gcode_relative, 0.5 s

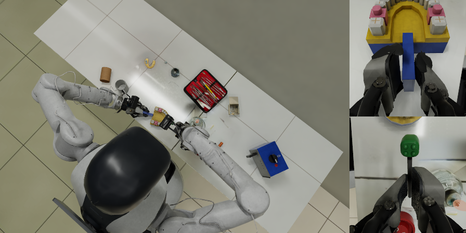R 325 5 126, 8 45 -89, 99 7 12, 4. L 285 198 30, 36 -90 -26, -93 -37 1, 13. Camera 172 -92 1348, 15 12 -98, 64 -77 0

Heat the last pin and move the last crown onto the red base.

T1 G91 G1 X24.9 Y-86.5 Z4.2 A19.6 B-1.2 C-11.5 S0.0
T2 G91 G1 X0.0 Y0.0 Z0.0 A0.0 B0.0 C0.0 S0.0
